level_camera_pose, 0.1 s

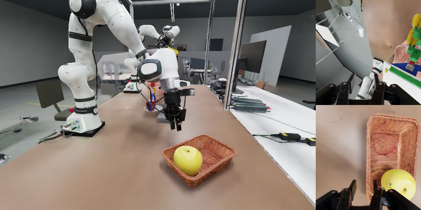R 83 314 610, 13 97 -22, 56 -25 -79, 38. L -7 -77 1621, -64 57 -51, 75 61 -26, 43. Camera 454, 0 32 95, 100 0 0
R521578402513597478556475421038 L498481655436557449575561474043

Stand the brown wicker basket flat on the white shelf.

R521580401511598482555479419038 L498481655436557448575561474044
